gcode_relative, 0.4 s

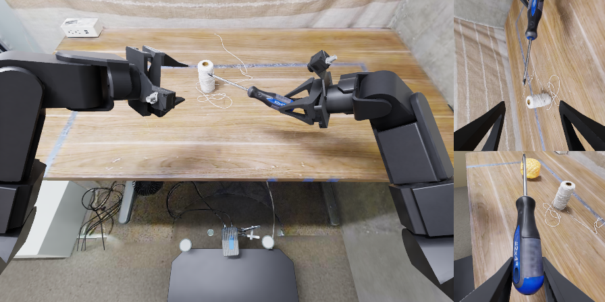R 545 -110 168, 34 79 -51, 93 -37 6, 32. L 538 120 237, 54 -69 -48, -50 20 -84, 63. Base. Camera 218 25 517, 50 0 -87, 0 -100 0

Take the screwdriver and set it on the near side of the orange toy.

T1 G91 G1 X3.6 Y54.1 Z16.1 A2.3 B-2.2 C6.8 S0.0
T2 G91 G1 X-6.2 Y-60.3 Z1.8 A7.1 B-7.3 C-8.6 S64.7
M100 (base) 0.0 0.0 0.2
